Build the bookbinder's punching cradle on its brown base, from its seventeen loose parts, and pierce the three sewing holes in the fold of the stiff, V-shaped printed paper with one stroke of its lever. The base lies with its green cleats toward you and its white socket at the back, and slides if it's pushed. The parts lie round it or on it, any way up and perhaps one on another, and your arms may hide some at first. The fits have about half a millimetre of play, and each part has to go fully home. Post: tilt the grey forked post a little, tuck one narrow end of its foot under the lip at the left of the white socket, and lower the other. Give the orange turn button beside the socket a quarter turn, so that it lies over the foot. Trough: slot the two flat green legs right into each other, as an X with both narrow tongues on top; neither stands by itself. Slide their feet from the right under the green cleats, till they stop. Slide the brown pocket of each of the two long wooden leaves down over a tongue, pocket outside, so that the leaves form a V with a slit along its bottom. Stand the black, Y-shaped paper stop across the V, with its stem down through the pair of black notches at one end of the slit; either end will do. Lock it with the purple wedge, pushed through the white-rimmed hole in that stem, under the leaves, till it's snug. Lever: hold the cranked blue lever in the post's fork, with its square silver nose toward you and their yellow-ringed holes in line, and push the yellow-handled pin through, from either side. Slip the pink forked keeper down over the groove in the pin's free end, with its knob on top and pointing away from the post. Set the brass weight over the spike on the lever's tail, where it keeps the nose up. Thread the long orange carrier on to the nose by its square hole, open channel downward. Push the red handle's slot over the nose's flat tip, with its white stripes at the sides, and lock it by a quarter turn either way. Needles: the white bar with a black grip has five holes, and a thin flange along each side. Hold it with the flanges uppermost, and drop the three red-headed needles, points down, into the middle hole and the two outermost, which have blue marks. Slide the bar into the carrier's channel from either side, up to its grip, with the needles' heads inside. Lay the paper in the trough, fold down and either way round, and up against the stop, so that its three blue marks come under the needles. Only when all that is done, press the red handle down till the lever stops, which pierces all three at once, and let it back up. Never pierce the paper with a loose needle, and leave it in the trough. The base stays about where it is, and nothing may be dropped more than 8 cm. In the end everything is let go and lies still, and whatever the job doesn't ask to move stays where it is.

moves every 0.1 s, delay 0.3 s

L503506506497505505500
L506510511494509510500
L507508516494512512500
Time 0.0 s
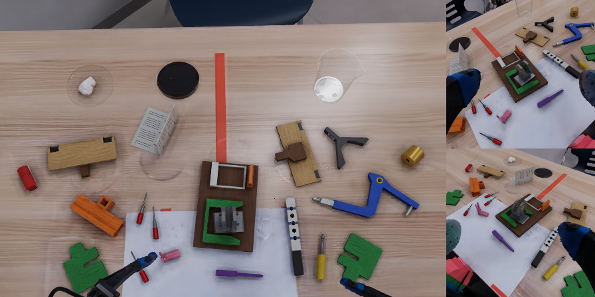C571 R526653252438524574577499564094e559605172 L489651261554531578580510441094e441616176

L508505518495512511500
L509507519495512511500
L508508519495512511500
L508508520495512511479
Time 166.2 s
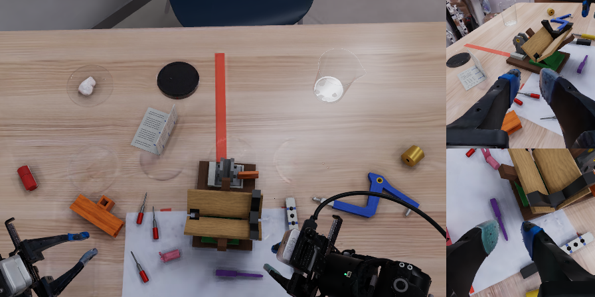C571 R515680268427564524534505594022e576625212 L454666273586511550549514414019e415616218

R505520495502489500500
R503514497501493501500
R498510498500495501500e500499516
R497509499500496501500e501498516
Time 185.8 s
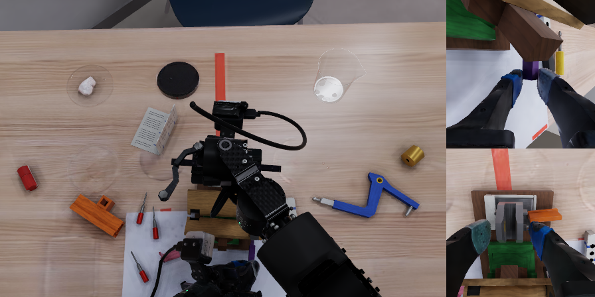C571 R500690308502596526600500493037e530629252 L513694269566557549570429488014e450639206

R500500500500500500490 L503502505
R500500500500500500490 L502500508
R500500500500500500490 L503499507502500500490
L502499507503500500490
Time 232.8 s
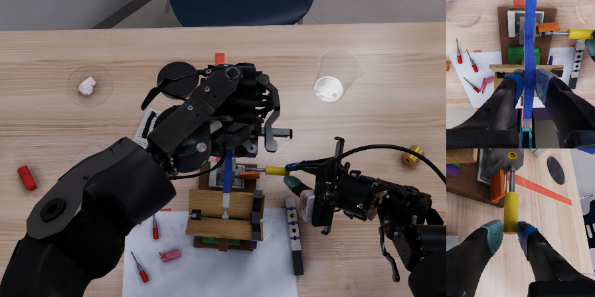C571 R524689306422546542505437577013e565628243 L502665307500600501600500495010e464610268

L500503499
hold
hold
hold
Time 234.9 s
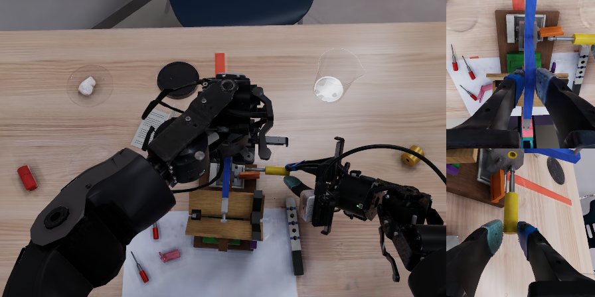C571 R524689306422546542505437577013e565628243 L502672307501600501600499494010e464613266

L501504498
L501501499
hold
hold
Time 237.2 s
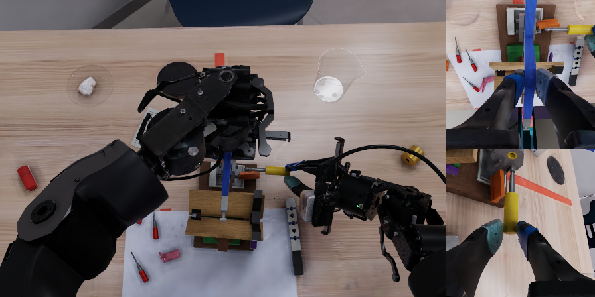C571 R524689306422546542505437577013e565628243 L502665306502600500600498494010e462610267

L500502500
L501504501499500501491
L501506500
L503507499
L503506499
L502503499
L502502498
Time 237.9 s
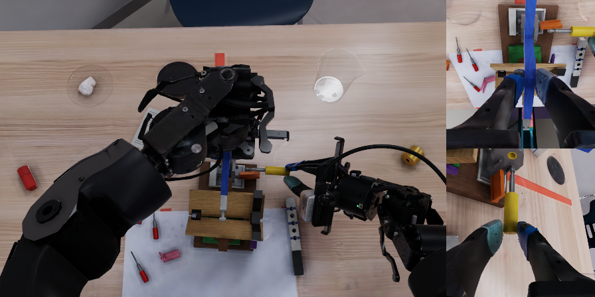C571 R524689306422546542505437577013e565628243 L502666307501600499600499494010e463610267

L502501498
L502501499
hold
hold
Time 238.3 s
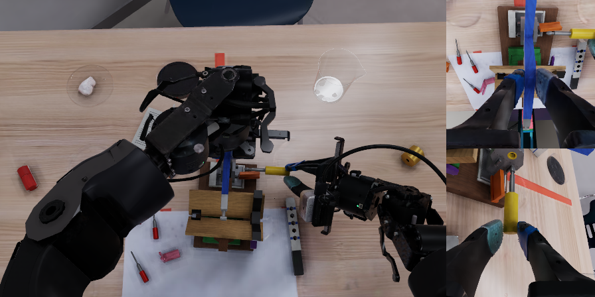C571 R524689306422546542505437577013e565628243 L502667307501600499600499494010e464610267

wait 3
L500501499
L500502498
L500504499
L500505500
L500507500
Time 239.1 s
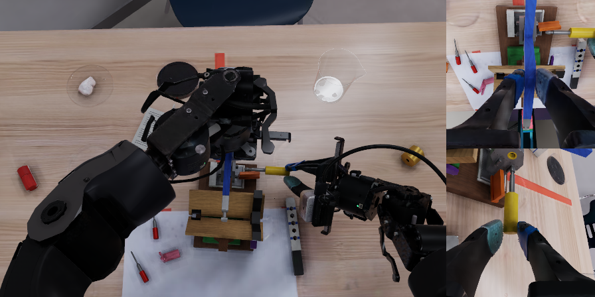C571 R524689306422546542505437577013e565628243 L502668306501600499600499494010e464611267

L500508499
L500508499
L500508499
L500506499
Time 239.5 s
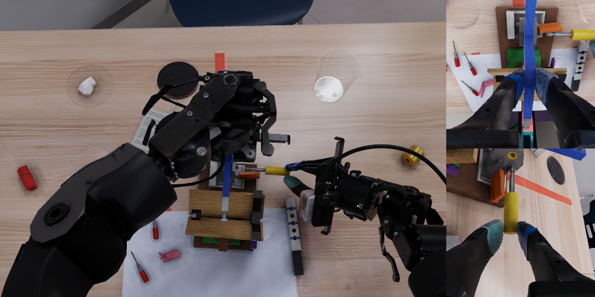C571 R524689306422546542505437577013e565628243 L502669307500600499600499494010e464611267

L500506499
L501507500
L500506500
L500503499
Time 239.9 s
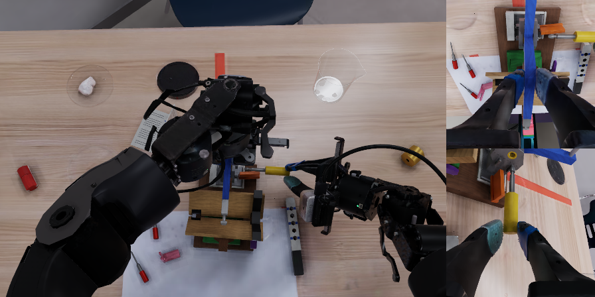C571 R524689306422546542505437577013e565628243 L502672306500600499600500493010e465612266

hold
hold
hold
R498500500
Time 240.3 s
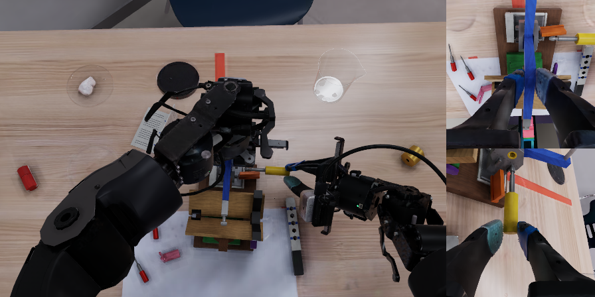C571 R524689306422546542505437577013e565628243 L502674306500600499600500493010e466613266

R496500500
R493500500501499499490
R492501499
R493501498
R495501498
R496500499
R497501499
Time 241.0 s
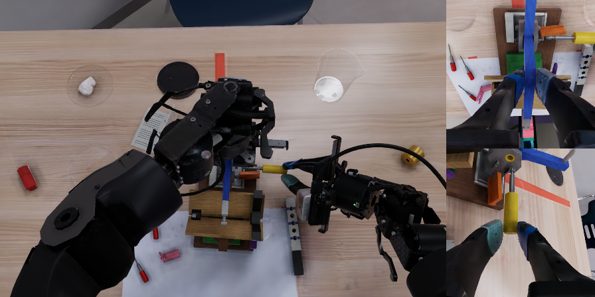C571 R522689306422546543504436576013e564628243 L502674306500600499600500494010e466613266

R497501499
R498501499
hold
hold
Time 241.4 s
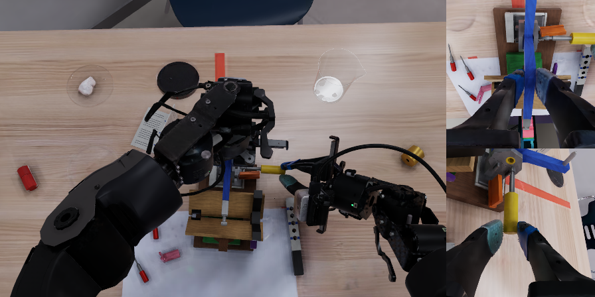C571 R522688306422546542504436576013e564629243 L502674306500600499600500494010e466613266

hold
R499501499
R498501499
R496501499
R495500500
R493498501
R493497503
R495498502
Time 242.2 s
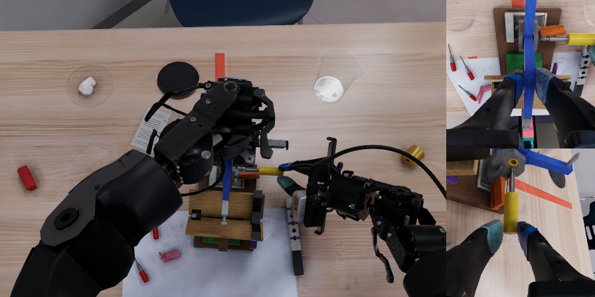C571 R521689306422546542504436577013e564629243 L502674306500600499600500494010e466613266

R497499501
hold
hold
hold
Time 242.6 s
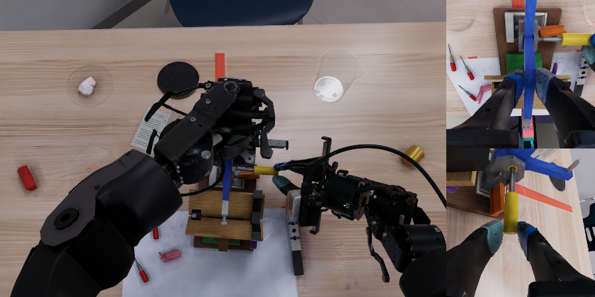C571 R519689306422546542504436577013e563629243 L502674306500600499600500494010e466613266

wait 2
R498499499499500499490
R498499498
R497499500
R498501501501500499490
R496500502 L500500500499500499514
R495499502
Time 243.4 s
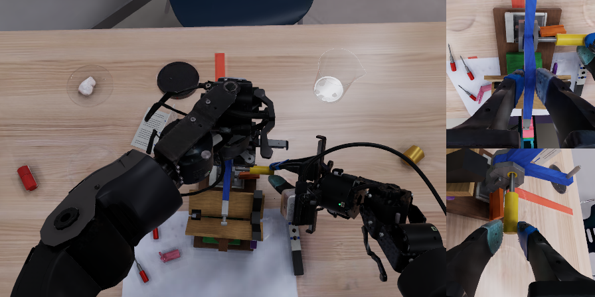C571 R517688306422547542503436577013e563629243 L502674306500600499600500494010e466613266

R495499500500501500490
R497499499 L500498503501500500491
R497501498 L500498503501500500490
R495502497 L500498502500500500494
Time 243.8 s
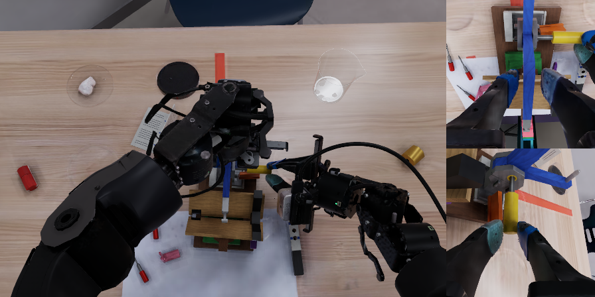C571 R516688306422547542502436577013e563629243 L502675306501600498600499493022e466613266

R495502499
R495501501
R496500502
R497499503
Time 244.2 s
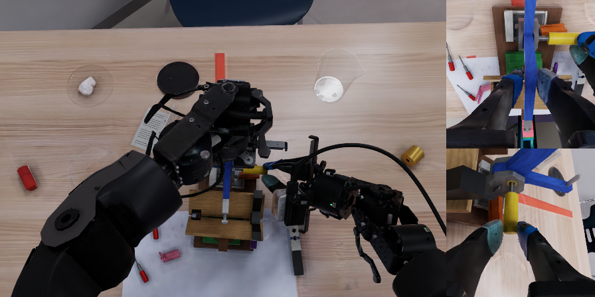C571 R514688306423547543503436577013e563630242 L502675306501600498600499494013e466613266

R497499501
R498499499
R497500500
R495500501
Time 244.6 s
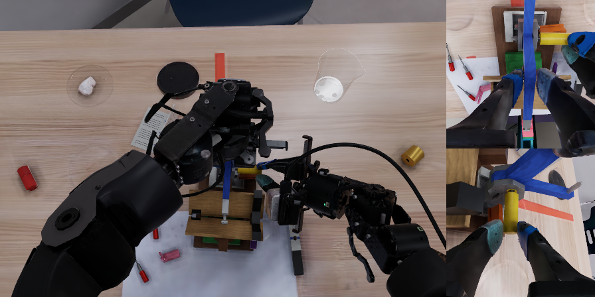C571 R512689306423547542503436577013e562630243 L502674306501600498600499494013e466613266

R496500501
R498500500
hold
hold
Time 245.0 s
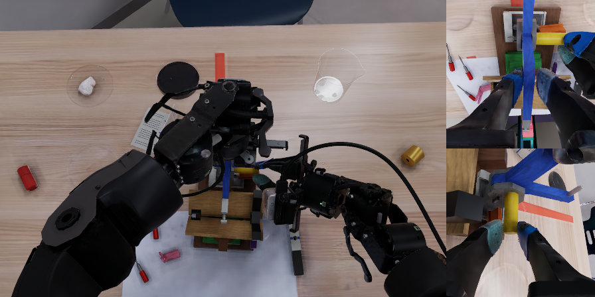C571 R511689307423547543503436577013e561630243 L502674306501600498600499494013e466613266

R499500500500499501514 L500500499500500500507
R499500500500499501506 L500500500500500500507
hold
R502499501
R502500501
